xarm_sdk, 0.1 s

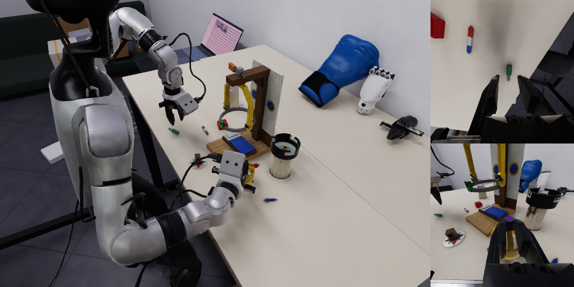R 291 -136 86, 77 64 -9, 64 -77 1, 15. L 226 156 60, 2 2 -100, -96 -29 -3, 32. Camera -11 -546 585, 36 67 -65, 88 -48 -1
right.set_servo_cartesian([290.5, -135.7, 86.2, 176.7, -84.9, 42.9])
right.set_gripper_position(152)
left.set_servo_cartesian([225.9, 156.2, 60.0, -178.3, 0.6, -73.0])
left.set_gripper_position(331)

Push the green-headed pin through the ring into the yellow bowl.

right.set_servo_cartesian([290.6, -135.6, 85.9, 176.2, -84.9, 43.4])
right.set_gripper_position(0)
left.set_servo_cartesian([219.2, 160.5, 53.9, -179.6, 1.5, -73.0])
left.set_gripper_position(343)
